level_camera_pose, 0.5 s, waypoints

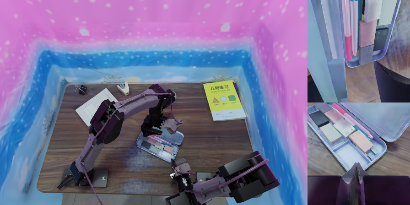R 80 862 171, -37 19 91, 92 -5 39, 0. L -33 846 312, 0 91 -42, -39 -39 -83, 62. Camera 891, -1 87 49, 100 1 0
R520715293463519591592495539000 L492712328500591458461461417062

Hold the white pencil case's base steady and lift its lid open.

R520717292462522590592495539000 L489708325506591459470462412061
